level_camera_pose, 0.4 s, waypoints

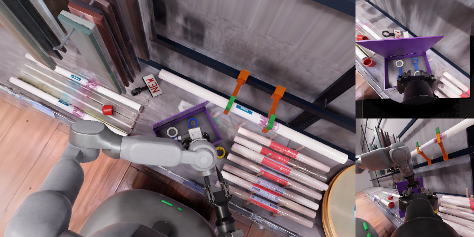R 121 1090 141, -23 0 97, 95 19 23, 39. L 73 1189 293, -1 90 44, 96 -11 26, 34. Camera 1291, 0 96 29, 100 0 0
R530773285477500597595519523039 L518797323499590544596489526034

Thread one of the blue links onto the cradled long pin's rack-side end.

R534772286465489593593500535040 L523805325493593536592492538035
